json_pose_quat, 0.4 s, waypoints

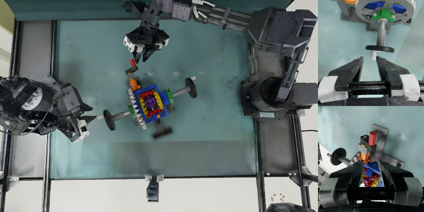R 116 39 161, -43 34 -83, 39 -76 -51, 31. L -80 204 169, 20 -49 -85, -88 -48 7, 25. Camera -161 -10 797, 16 -2 -99, -2 -100 2
{"right": {"position": [0.116, 0.039, 0.161], "rotation": [0.231, -0.923, -0.254, 0.171], "gripper": 0.031}, "left": {"position": [-0.080, 0.204, 0.169], "rotation": [0.168, 0.830, -0.483, 0.221], "gripper": 0.025}}

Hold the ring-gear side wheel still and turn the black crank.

{"right": {"position": [0.136, 0.053, 0.153], "rotation": [0.294, -0.896, -0.246, 0.224]}, "left": {"position": [-0.096, 0.214, 0.151], "rotation": [0.168, 0.787, -0.535, 0.256], "gripper": 0.027}}
